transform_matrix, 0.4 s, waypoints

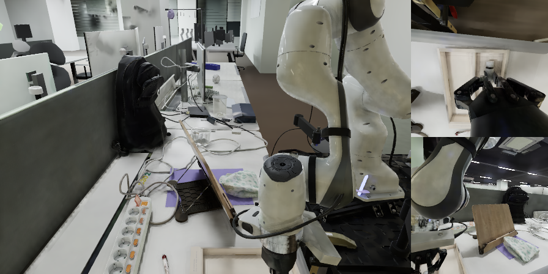R 336 377 25, -9 -1 -100, -5 100 0, 22. Camera 488 801 604, 4 -92 -40, -100 -5 0
matrix: -0.995 -0.053 -0.089 0.336 -0.052 0.999 -0.008 0.377 0.089 -0.004 -0.996 0.025; gripper: 0.022

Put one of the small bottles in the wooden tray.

matrix: -0.995 -0.053 -0.089 0.336 -0.053 0.999 -0.006 0.379 0.089 -0.001 -0.996 0.024; gripper: 0.000
